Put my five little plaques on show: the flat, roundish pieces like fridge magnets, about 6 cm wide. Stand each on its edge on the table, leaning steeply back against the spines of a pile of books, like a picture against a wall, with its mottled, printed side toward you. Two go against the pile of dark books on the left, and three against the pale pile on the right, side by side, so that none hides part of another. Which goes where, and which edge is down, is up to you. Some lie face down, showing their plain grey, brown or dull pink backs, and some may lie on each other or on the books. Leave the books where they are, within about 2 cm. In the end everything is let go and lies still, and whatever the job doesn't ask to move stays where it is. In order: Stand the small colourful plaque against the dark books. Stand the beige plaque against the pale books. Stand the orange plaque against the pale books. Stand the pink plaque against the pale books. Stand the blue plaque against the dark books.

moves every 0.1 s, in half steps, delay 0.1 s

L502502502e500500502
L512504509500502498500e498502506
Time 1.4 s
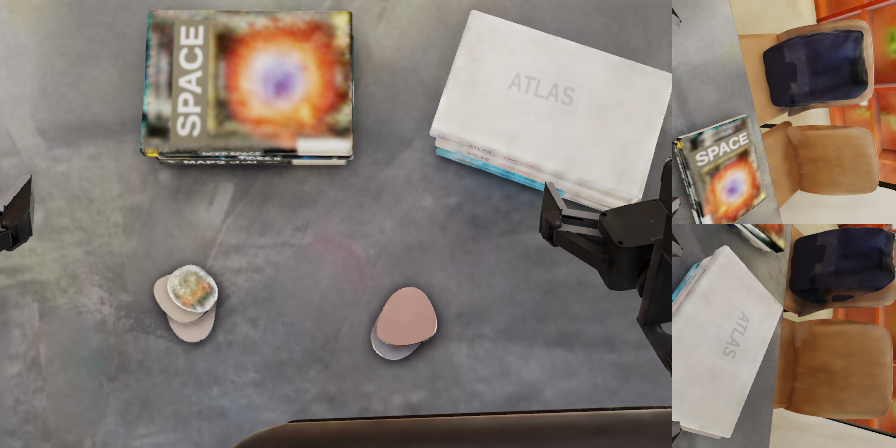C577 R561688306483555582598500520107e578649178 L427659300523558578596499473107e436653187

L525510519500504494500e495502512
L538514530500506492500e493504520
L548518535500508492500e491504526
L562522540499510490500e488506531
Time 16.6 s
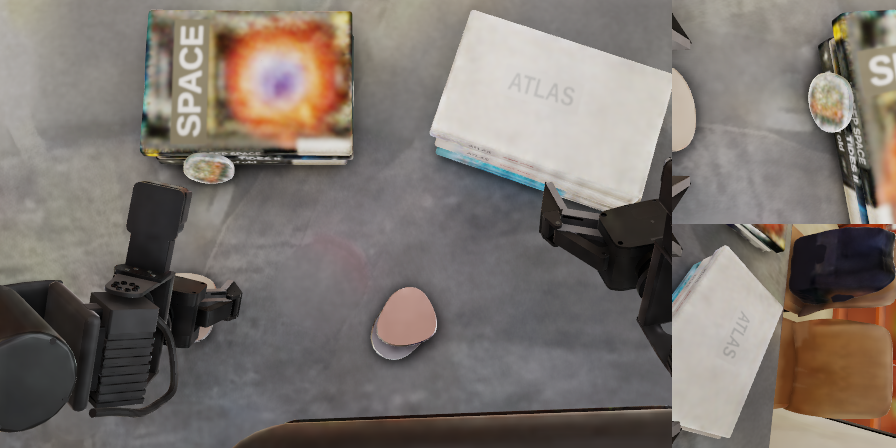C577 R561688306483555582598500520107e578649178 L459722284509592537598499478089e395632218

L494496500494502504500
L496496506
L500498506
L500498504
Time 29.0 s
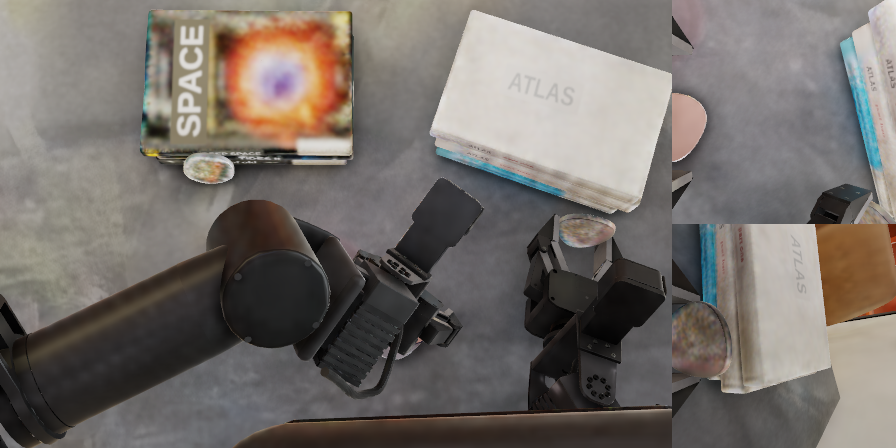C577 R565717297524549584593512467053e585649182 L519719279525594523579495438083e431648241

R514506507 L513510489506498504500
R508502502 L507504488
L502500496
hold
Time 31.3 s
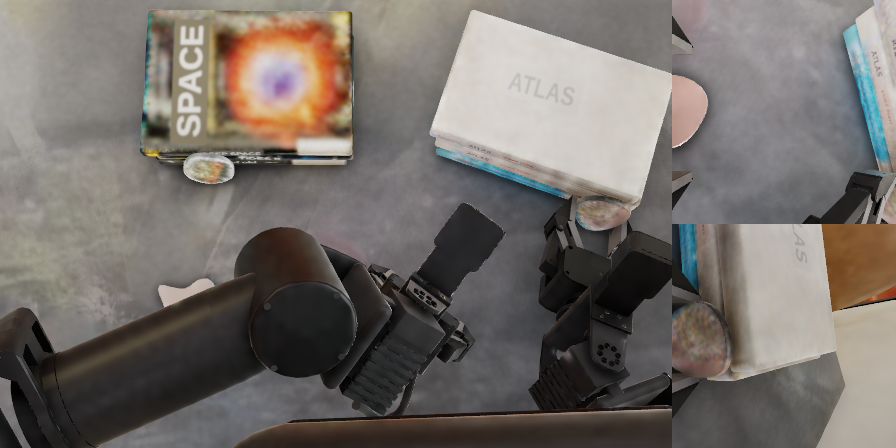C577 R570722303527549583592511463053e589651191 L521720277521594527579500439083e434650239

R500500500
R500500500
hold
hold
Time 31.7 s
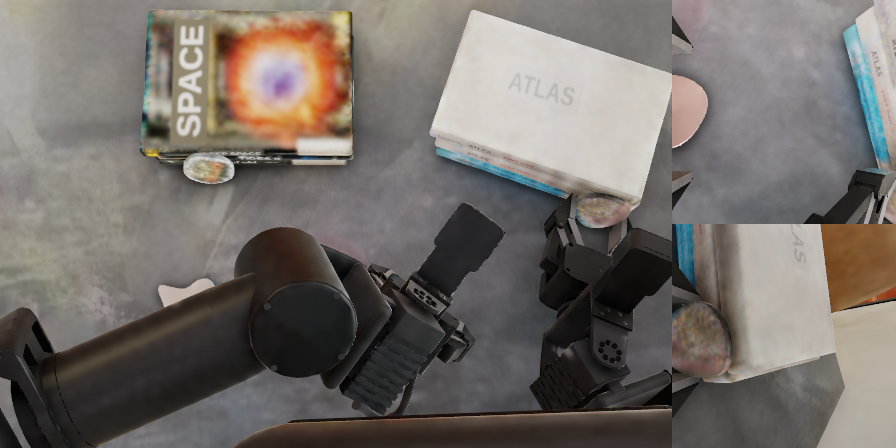C577 R570722303527550583592511463053e589651192 L521720277521594527579500439083e434650239

hold
R500500500502500500514 L498506500500502502495
R500500500502500500510 L498510498500502502495
R498502500500500500507 L498512498
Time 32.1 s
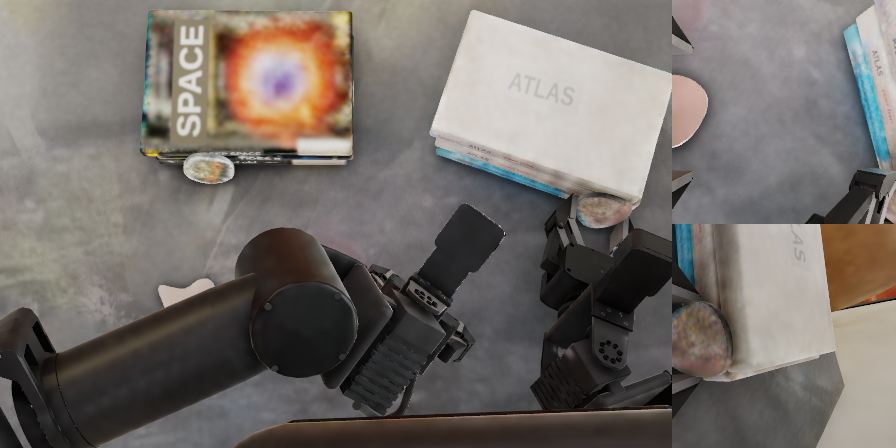C577 R571722303527549583592511463058e589652192 L521721277521594527579500439081e435650239

L498508500
L498508500500500500495
L498510500500500500495
L496514500
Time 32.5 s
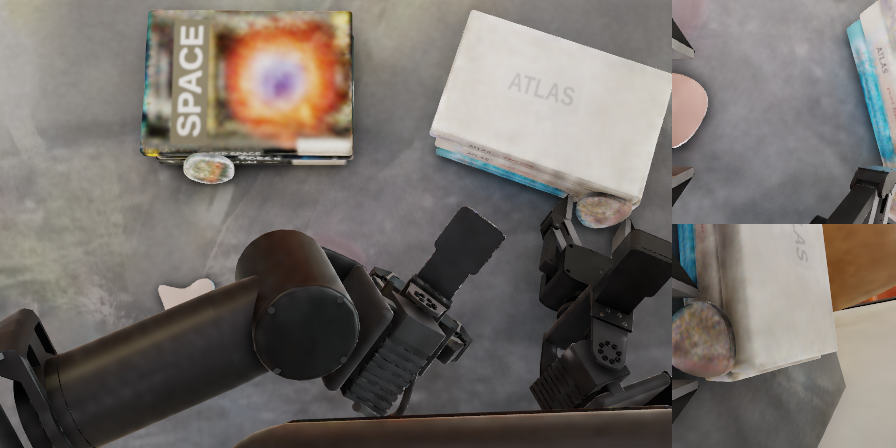C577 R571722303527550583592511463062e589652192 L521722277521594527579500439077e435650239

Re510498507 L496510500
R498498496e512498505 L496510500
R498498492 L498512500
R497498488 L496514498
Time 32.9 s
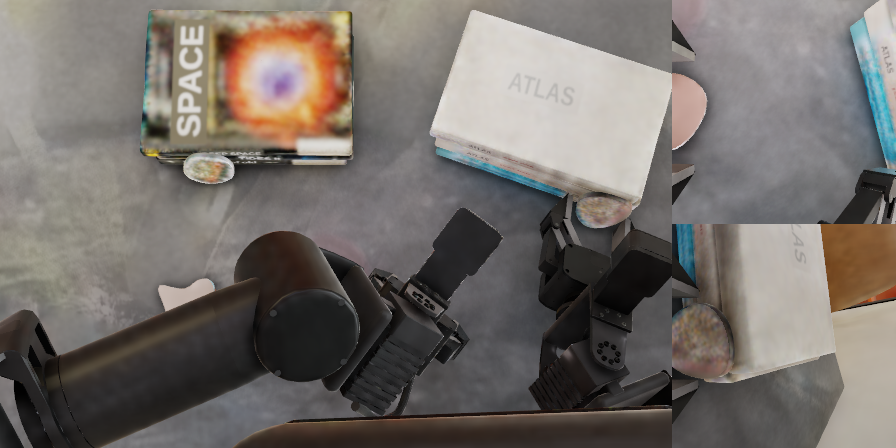C577 R570722303527549583592511463062e590651192 L521724277521594527579500439075e435650239

R499500490 L498510498
R499500490 L498510498
R499498490 L498512500e499496510
R497498488 L498512498e499496510
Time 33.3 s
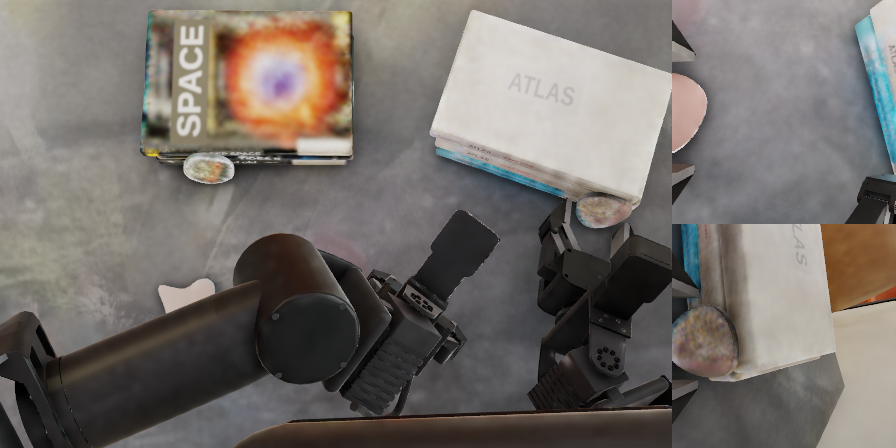C577 R570721301527549583592511463062e590651191 L521725276521594527579500439075e435650239

R497498490 L496508502
R499500490 L496506504
R499498488 L496506504
R497498488 L498506504
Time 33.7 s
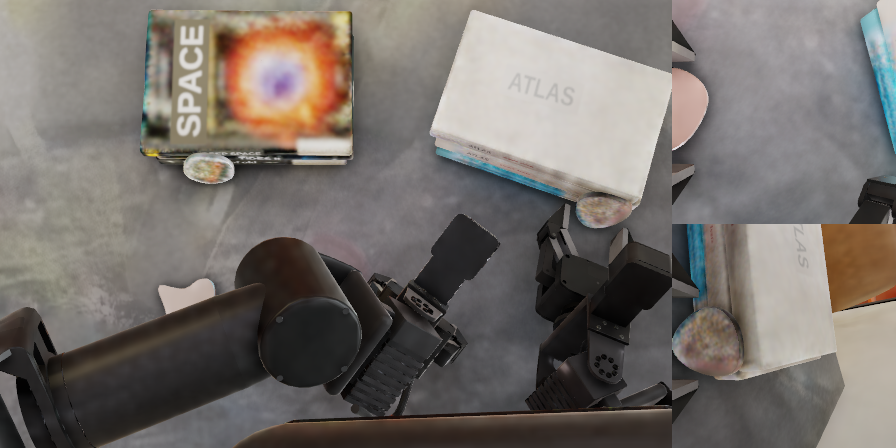C577 R569721300527549583592511463062e590651190 L521727276521594527579500439075e435650240

R497500490 L498504502
R499500490 L498504502
R499498490 L498504502
R497498488 L498506502
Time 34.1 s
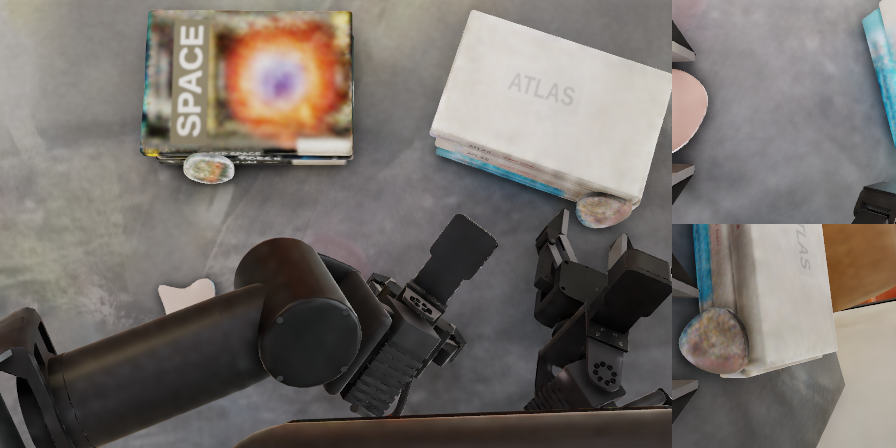C577 R569720298527549583592511463062e590650189 L520727276521594527579500439075e435650240

R499498490 L498504502
R498500494 L498506502
L500506502
L500508502
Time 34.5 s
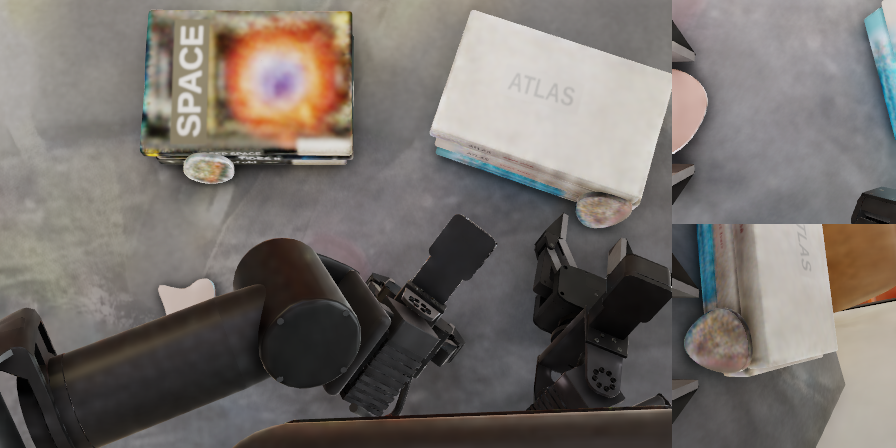C577 R568720297527549583592511463062e590650188 L520728276521594527579500439075e435650240

L500508500
R500500500 L500500500
L500500500
hold
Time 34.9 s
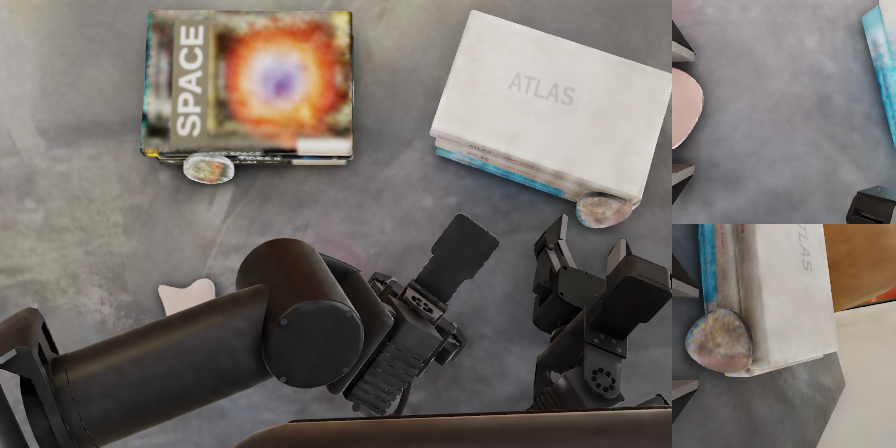C577 R568720297527549583592511463062e590650188 L521728276521594527579500439075e435650240

hold
L498502502
L498502502
L492490502
L488478501
L492482504502498500472
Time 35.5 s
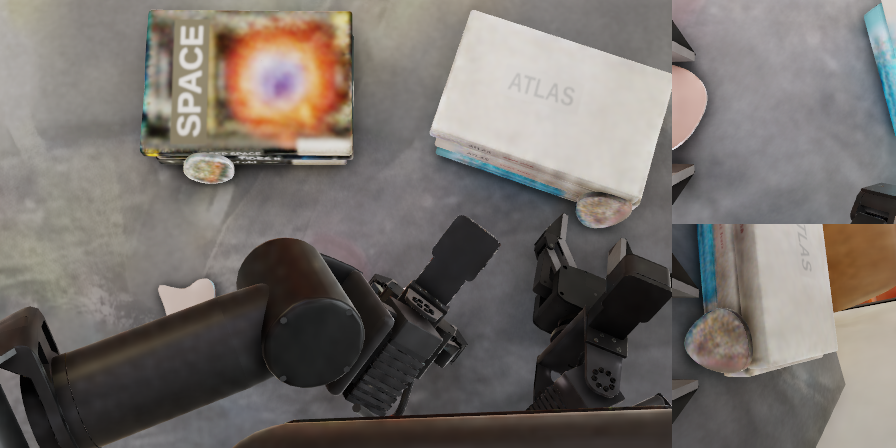C577 R568720297527549583592511463062e590650188 L521727276521594526579500438075e435650240

L498492504502498498472
L500498500500500498479
L498500500500500500488
L500500500500500500488
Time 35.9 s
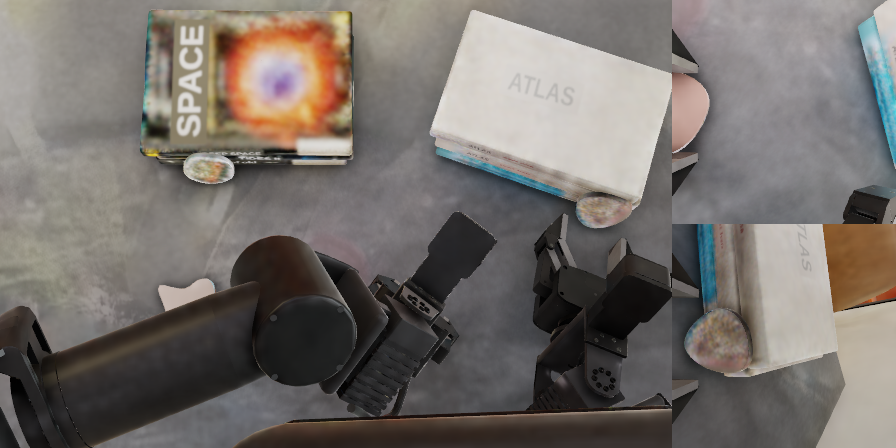C577 R568720297527549583592511463062e591650188 L520726276521594527579500439059e434649240

L500500500500500500488
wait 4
R486494493504492500500 L500472500
R471488488506486500500 L500446500498500498490
R447480479508474498505 L493440512485502483490
R431470474512466501505 L483448521474504472490
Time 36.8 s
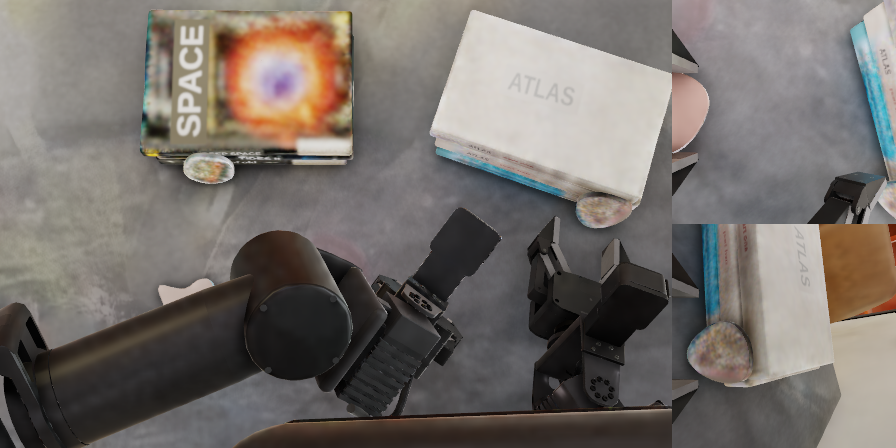C577 R564718296521546586595512470062e592649187 L520719275524594523578495438059e432648241

R426470470514464501506 L468454538472502470490
R426470470514464499500 L470458534468502466490
R425470472514464499506 L466462534466502466490
R425468472514464501500 L464464536466504468490
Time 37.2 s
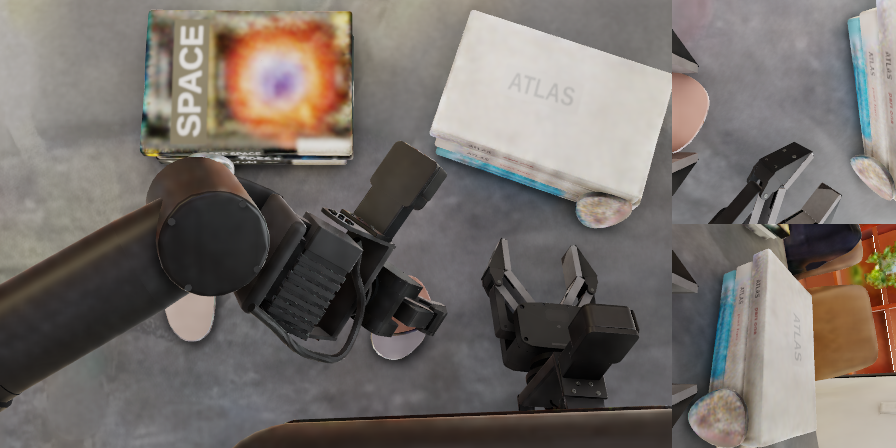C577 R549711291498537593599514496069e596646186 L517710278547588499571461441059e423642246

R425470472512464501506 L468462536466504468490
R425470472514464499500 L468462536466502468490
R425466474514464499506e506496498 L468464534466502468490
R425468476514464501500e504498500 L470464532466504468490
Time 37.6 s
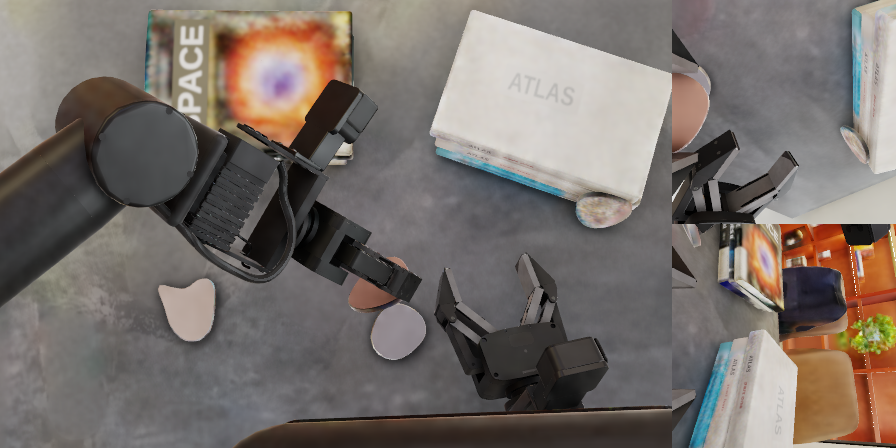C577 R534704286474527593596513523075e599645186 L512702282568569475554430453059e419635252

R429468474514464501506 L472464530466504468490
R427468474514464499500 L474464529466504468490
R427466476514464499505 L474464527466504468490
R425464476516464501500 L474464527464504468490
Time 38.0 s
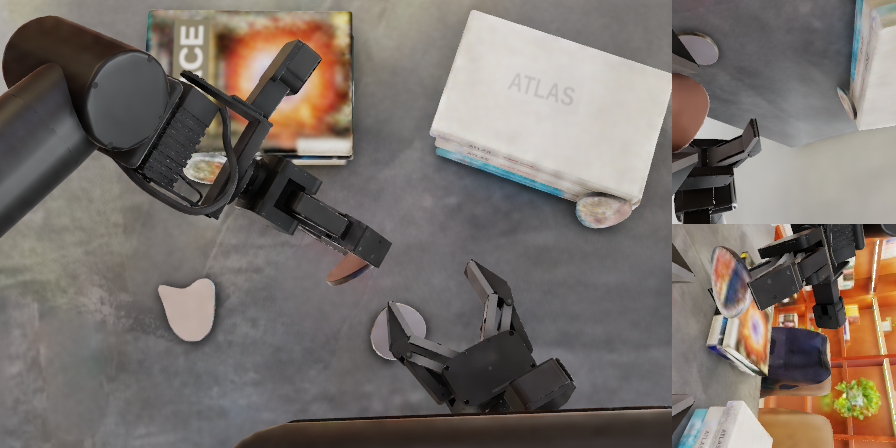C577 R519698281451519585587509548082e601645188 L507694287581540458532409474059e421630260

R438476490512474501500 L483472519471504474490
R448488507508482500500 L491482512477504481490
R461496518504490500500 L508494492489504489490
R473500524 L519506477
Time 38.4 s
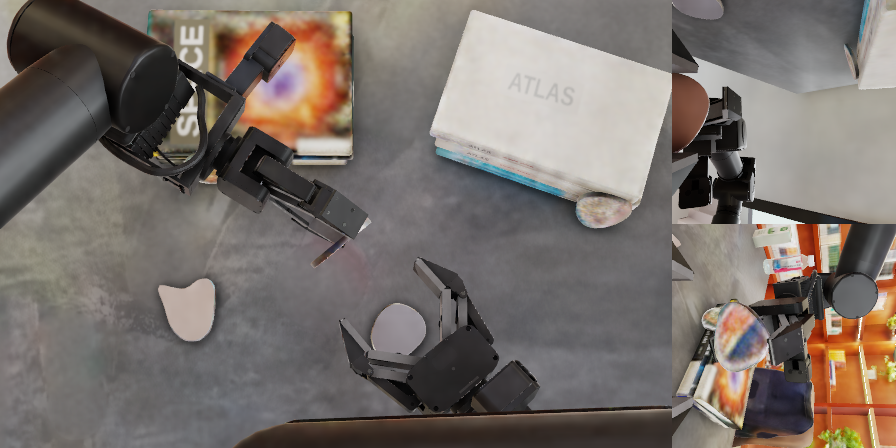C577 R507693279437513577578506563084e600647192 L504688289585516450514401492059e429628265

R485502515 L515502481
R494500506 L502500492
hold
hold
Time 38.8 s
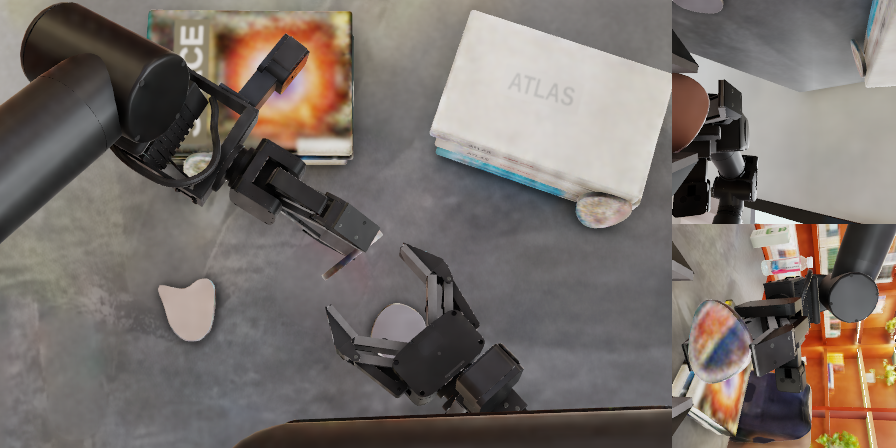C577 R504693282436512576577505564084e598648194 L506689286585515449513401492059e429629265

hold
R498498502
R496494508
R493488516
R491486520
R489488517
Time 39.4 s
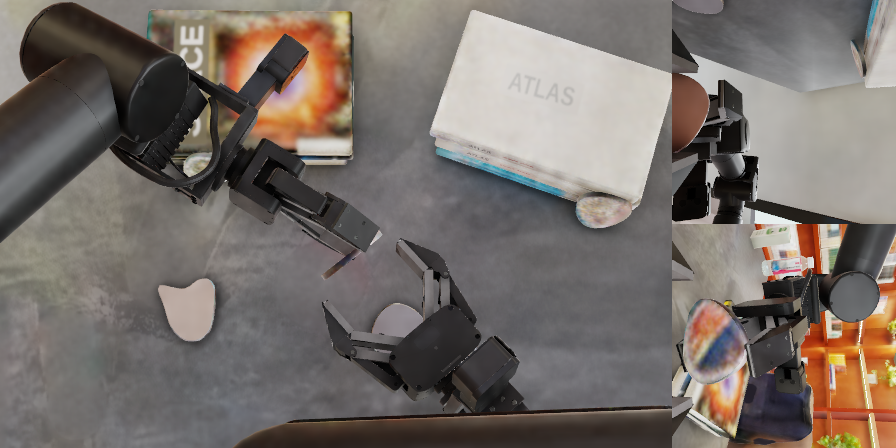C577 R503693284436513576577505564084e598649195 L506689286585515449513401492059e429629265

R489492515
R491496512
R495498510
R498500504500502498469
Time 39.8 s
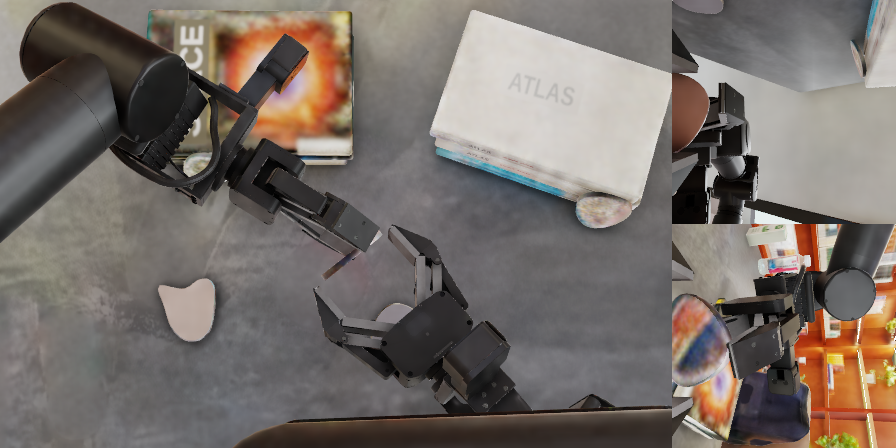C577 R502691286436512576577505564084e597650196 L506689286585515449513401492059e429629265

R500500502500502498469
R498496500500500500477
R500498500500500500486
R500498500500500500486
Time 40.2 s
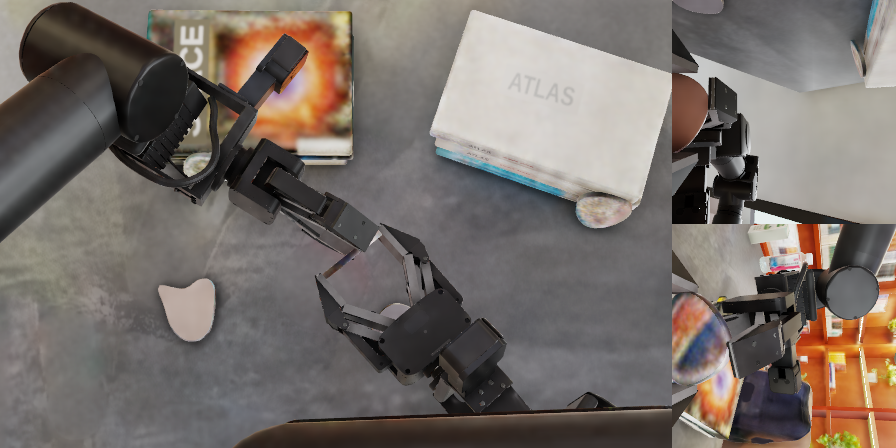C577 R501692287437513576577505563067e596650196 L506689286585515449513401492059e429629265

R500498500500500500486
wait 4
L500502500498500500514
L500502500498500500514
L500502500500500500511
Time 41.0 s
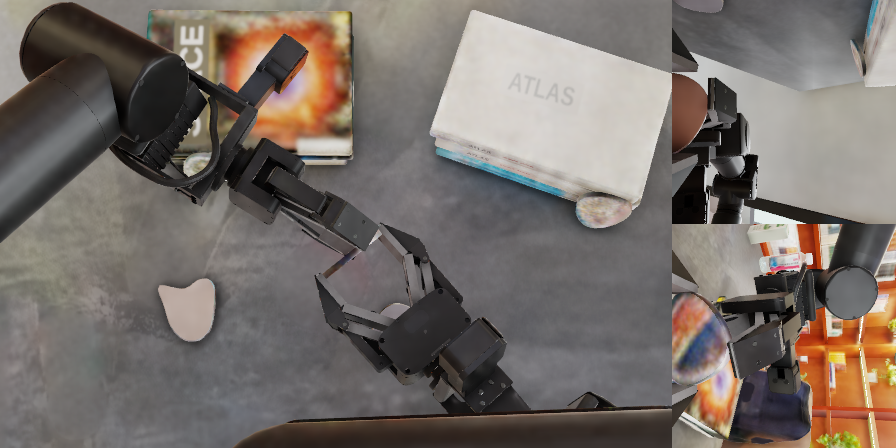C577 R501691287437513576577505563067e596650196 L506689286585515449513401493065e429629265

hold
hold
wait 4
R513498487 L479496519
R526496473 L460492536
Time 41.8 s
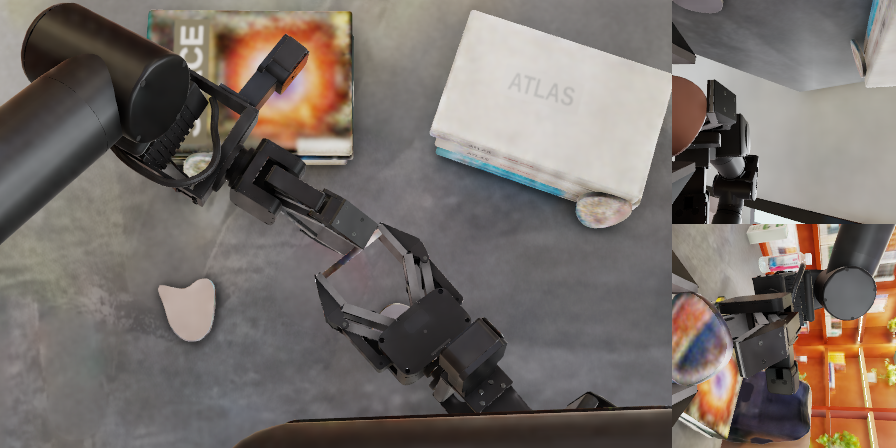C577 R502691286437513576577505563067e597649196 L505688287585514449513401493072e429629265

R543512486494514500490 L446506533513498511500
R552528509488528497490 L443520519525498521500
R555534521486534497490 L442532499533498526507
R553534527486534497490 L449538487536500530507
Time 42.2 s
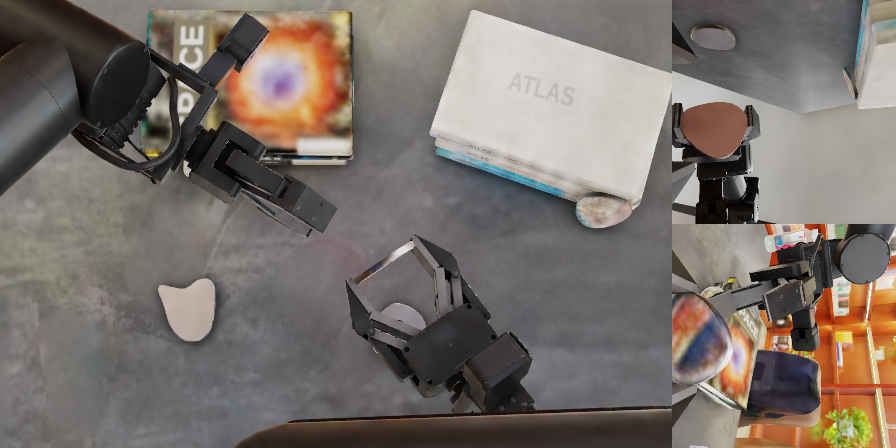C577 R510695286447518583585507553067e598648192 L495692292583529452523405481072e422626264

R554536529486536495490 L451540477536500530508
R554536529486536495490 L451540477536498530505
R553536527486534497490 L451542475536498530506
R554536529486534497490 L451542473536500530505
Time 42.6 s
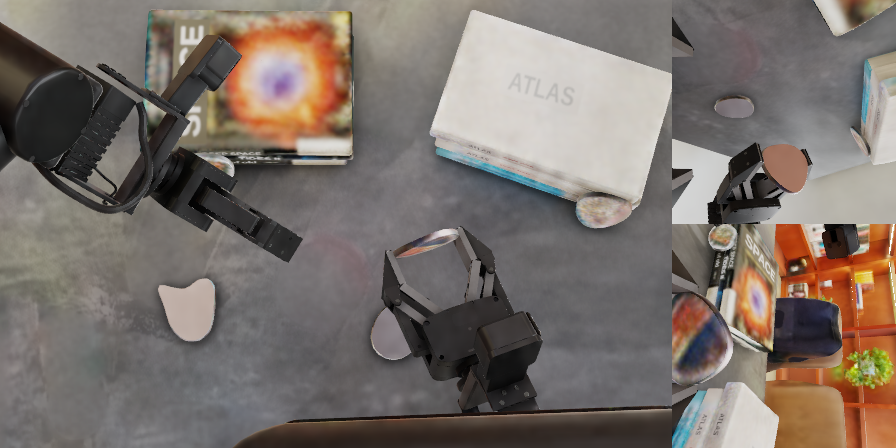C577 R522702291470528591595508529067e594649189 L485701289573560466544421457081e408624255

R554536529486536497490 L451540473536500530506
R554534529486536497490e458512496 L451542473536500530505
R552534529486536497490 L452542471536500530506
R554536531486536495490 L454544471536500530505
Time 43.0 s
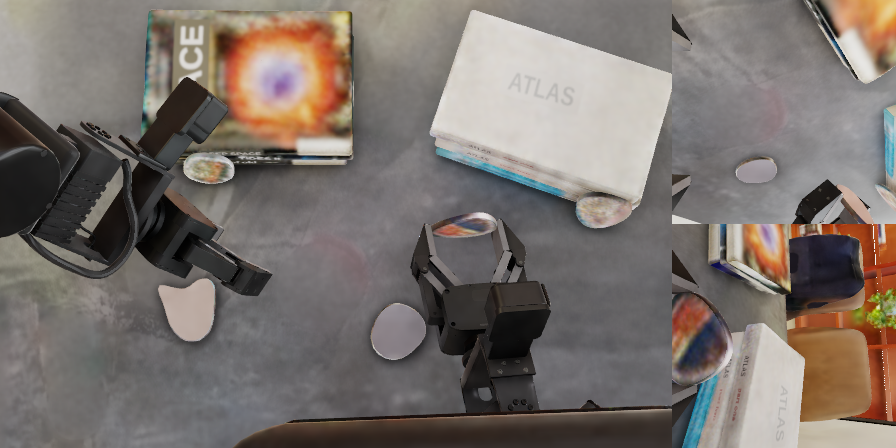C577 R533709297494538592600507504067e587651188 L475710285556582486560448439088e398623244

R552536531488534495490 L454542469536500530506
R554532533488536497490 L454544467536500530505
R548530529488532497490e484514537 L460540466530500528505
R541524526490528497490e493512544 L466536468525500523500
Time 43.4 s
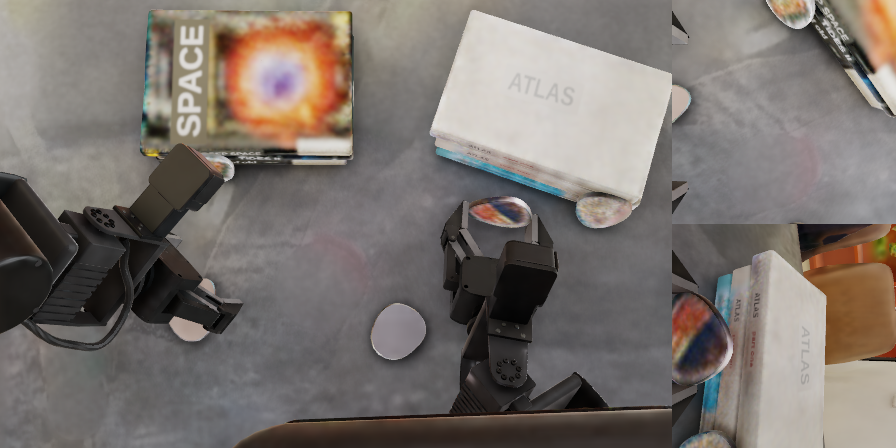C577 R544717302518547587598503478067e579654191 L465718282536593512569482430094e392622234

R529514524494518498490 L477526477517500517500
R517510517496512498490 L483520479511500511500
R510506509498506500490 L493510490506500504500
R504502504e507500512 L497504490
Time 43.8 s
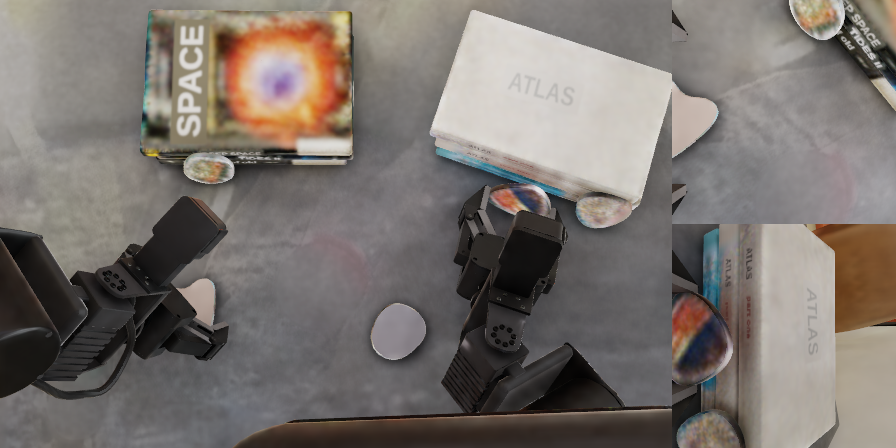C577 R550721306529550582594500467067e577655197 L460723279526594524570499429096e390622229

Re510500509
hold
hold
hold
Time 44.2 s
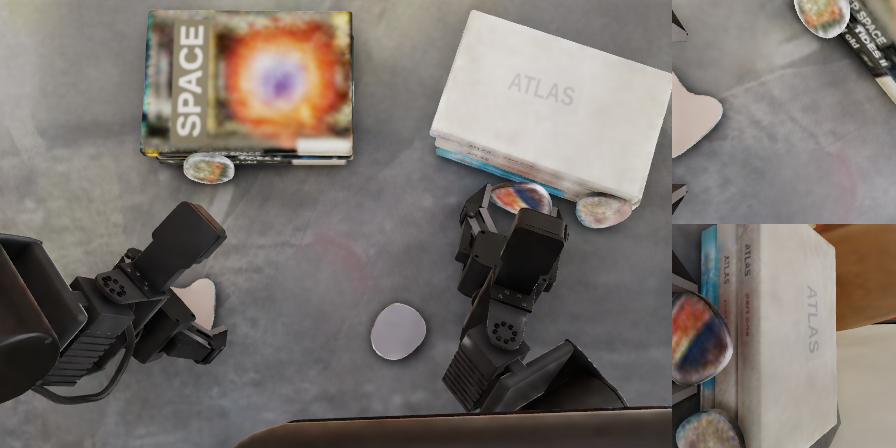C577 R550721306529550582594501466067e578656198 L460723279525594523570499429096e390622229

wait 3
R502502504
R504506508
R503506512
R503506514e514502527
R503506512e518502529
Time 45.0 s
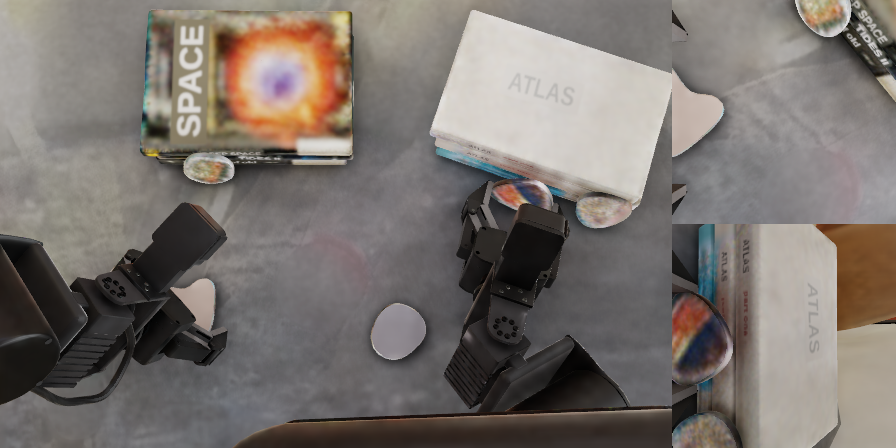C577 R550722308529551581594501465067e579656200 L460723278525594523570499429096e390622229

R501506510500498496490
R500506506
R500506504
R500506504
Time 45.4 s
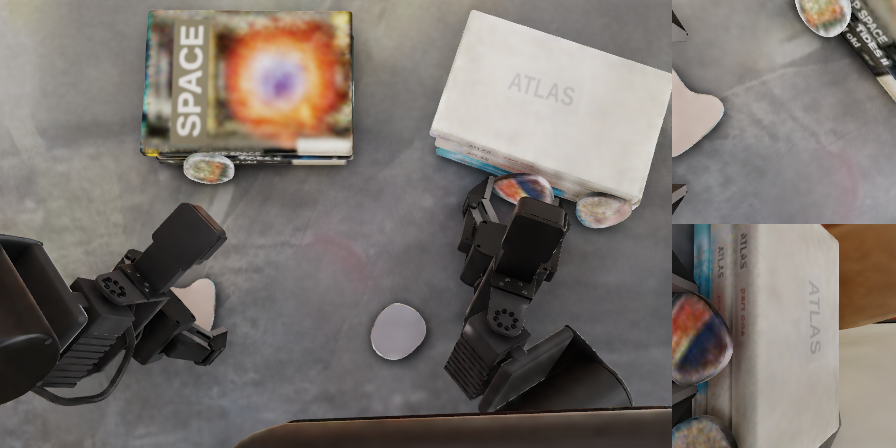C577 R551723309530550581594499466067e580656203 L460723278525594523570499429096e390622229

R500504502e513500517
R500504502e515498519
R500504504
R500506502
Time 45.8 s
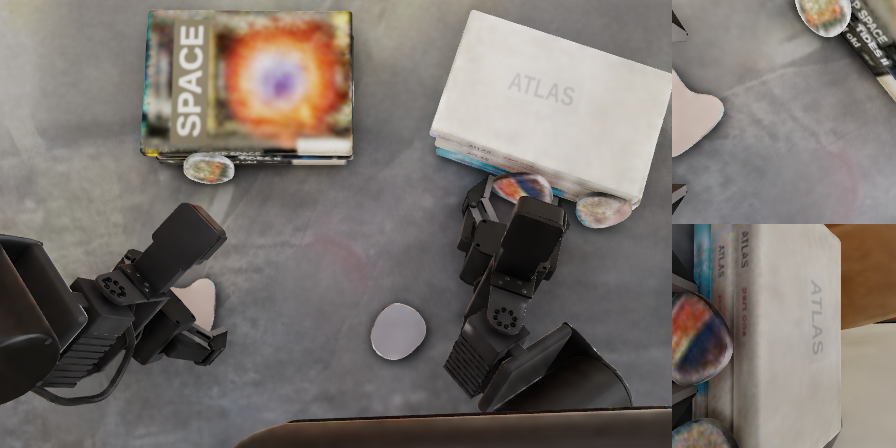C577 R551724310530550582594500466067e582656205 L460723278525594523570499429096e390622229

R500500500
R500500500
hold
hold
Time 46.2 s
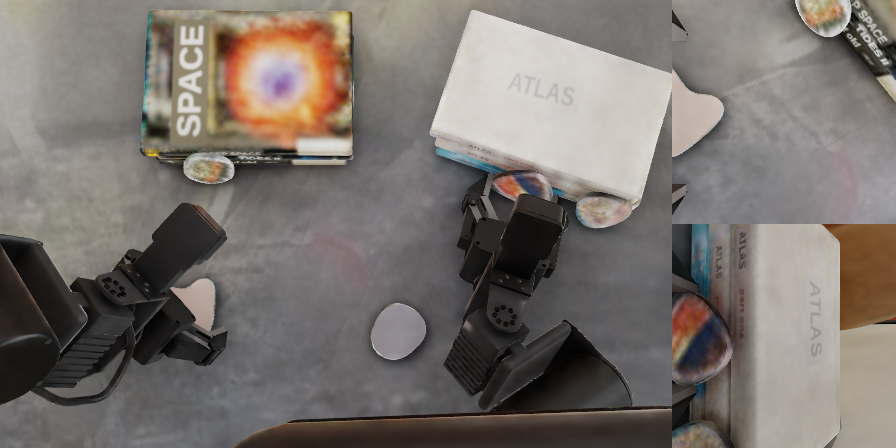C577 R551724310530550582594500466067e582656206 L460723278525594523570499429096e390622229

hold
R502502500500500500514 L500504500
R500500500500500500510 L498508500
R500500500500500500507 L498512500500502502500
